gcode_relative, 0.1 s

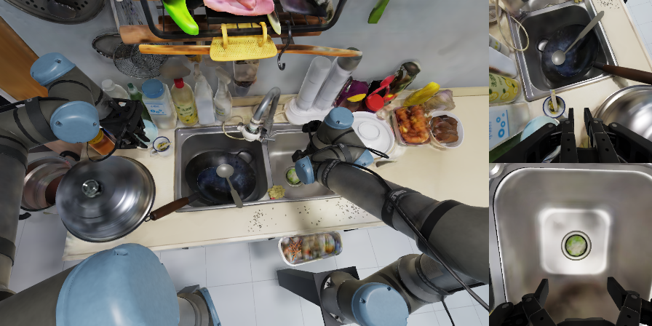R 494 -309 20, -3 0 -100, 0 -100 0, 88. L 565 290 193, -10 -30 -95, -95 32 0, 19. Camera 183 69 863, 37 -13 -92, -15 -99 8

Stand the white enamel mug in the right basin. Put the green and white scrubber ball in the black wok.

T1 G91 G1 X2.4 Y-1.4 Z-22.3
T2 G91 G1 X8.4 Y-1.4 Z-14.0 A0.1 B0.2 C-0.5 S20.0
